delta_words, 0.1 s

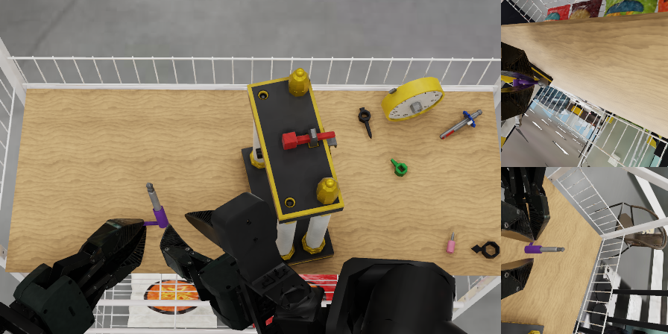R -78 893 263, -53 60 60, 81 15 56, 20. L -143 964 280, 63 26 74, -24 -83 50, 4. Camera 1025, 0 94 35, 100 0 0

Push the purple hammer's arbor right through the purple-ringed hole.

R left 5 down 3 away 4 tipaway 0 close 1 L right 1 up 1 near 1 tipaway 1 cw 1 tipleft 1 close 4
